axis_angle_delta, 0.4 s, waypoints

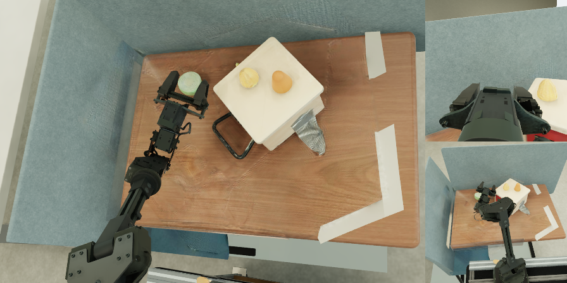R 424 85 148, 98 -21 0, -20 -97 -16, 47. Camera 163 -243 784, 22 38 -90, 14 -92 -35

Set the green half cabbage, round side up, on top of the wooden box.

position: 0.7 6.0 -9.6; rotation: 0.09 0.82 0.57 10.0; gripper: 4.8
